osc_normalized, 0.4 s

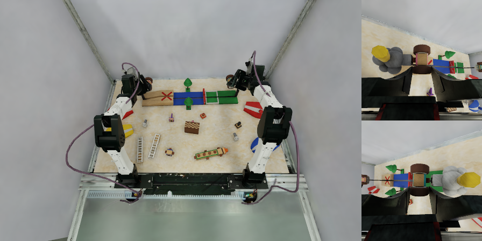R 547 -268 173, 76 34 -55, 2 -86 -50, 51. L 537 258 173, 87 -21 -44, 3 -88 48, 51. Camera -156 12 972, 49 4 -87, 1 -100 -4

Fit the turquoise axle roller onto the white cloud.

[0.004, -0.019, -0.006, 0.000, 0.000, 0.000, 0.78, 0.002, 0.002, -0.004, 0.004, 0.000, -0.002, 0.78]
